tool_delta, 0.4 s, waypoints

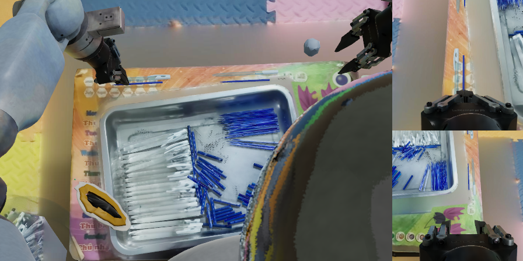R 270 1007 536, -41 91 -3, -6 0 100, 45. L -143 1116 543, 29 96 3, 6 1 -100, 2. Camera 1130, 0 93 36, 100 0 0

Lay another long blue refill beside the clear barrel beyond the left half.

R500500500500500500499 L499502505499499500498
